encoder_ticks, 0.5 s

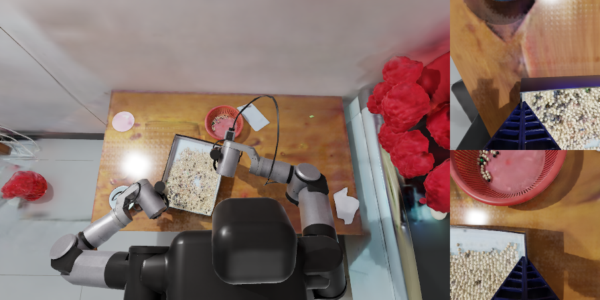R joints -65 -21 63 -85 -38 81 -3, 424 8 71, 39 3 -92, -21 -97 -12, 2. L joints -8 65 -28 -135 48 91 -38, 214 282 73, 5 9 -99, 96 -28 2, 3. Camera 77 31 1231, 31 -2 -95, -3 -100 1
1309,1812,2762,1081,1613,2970,2018,2,1956,2783,1735,512,2597,3082,1615,3

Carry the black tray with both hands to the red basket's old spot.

1399,1725,2768,867,1655,3095,2194,0,1899,2790,1671,513,2612,3071,1698,0
